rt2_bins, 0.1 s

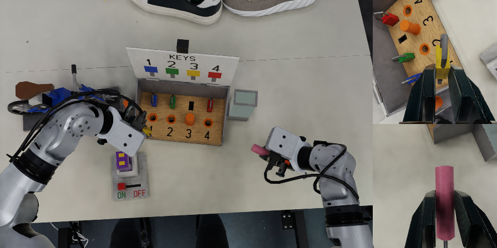R 269 -233 70, 26 58 -77, 90 -43 -2, 18. L 320 47 131, 7 -57 -82, -75 51 -42, 12. Camera 133 -46 835, 27 -1 -96, -3 -100 0

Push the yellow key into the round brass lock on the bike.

0 126 124 118 121 132 126 255 130 138 126 136 118 122 255
